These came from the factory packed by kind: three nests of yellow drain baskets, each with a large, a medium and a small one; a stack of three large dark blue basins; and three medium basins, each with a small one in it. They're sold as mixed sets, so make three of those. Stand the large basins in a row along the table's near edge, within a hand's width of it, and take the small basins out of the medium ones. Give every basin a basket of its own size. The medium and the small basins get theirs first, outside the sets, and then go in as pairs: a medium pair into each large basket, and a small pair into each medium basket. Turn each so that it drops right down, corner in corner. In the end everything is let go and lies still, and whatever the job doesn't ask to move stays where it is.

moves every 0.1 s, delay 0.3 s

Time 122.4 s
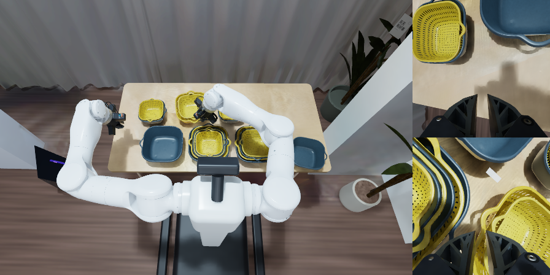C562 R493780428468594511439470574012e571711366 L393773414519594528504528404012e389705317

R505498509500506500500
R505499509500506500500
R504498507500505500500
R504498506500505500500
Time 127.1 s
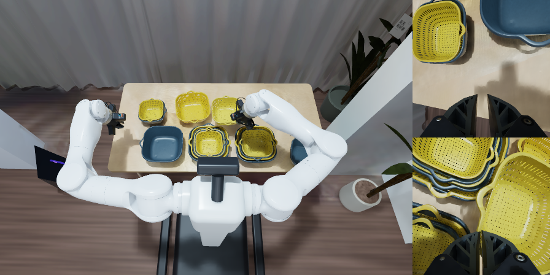C562 R542766413475595521468472591002e612704342 L393773414519594528504528404012e389705317

R531500485500503501499 L510501502500500499506
R531500485501503500499 L519502504500501499506
R531500484 L527503506500503498500
R531500483500502500499 L527504506500504498500
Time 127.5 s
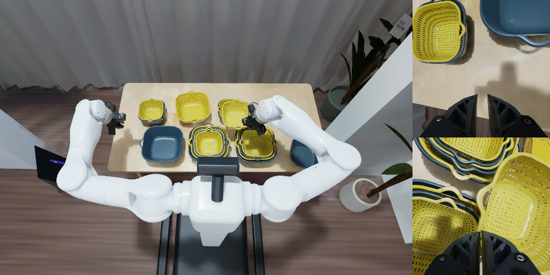C562 R555766406475594521471472592002e620703331 L393773414519594528505528404013e389705318

R531500484500503500499 L527504506500503499500
R531500485500503500499 L527503507500503499500
R532500485 L527502507501504498500
R532500485500503500499 L526502507500503498500
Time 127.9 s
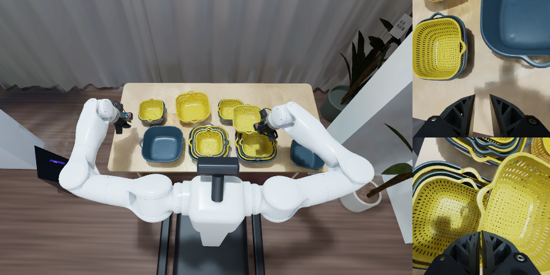C562 R567766399476594523474471592002e625701318 L403775415522594527502527404017e390707319

R531500484500503500499 L527503506500503499500
R531500484500503500499 L528503507500503499500
R532501484500503500499 L527503507500503498500
R532501484500503500499 L527503507501504498500
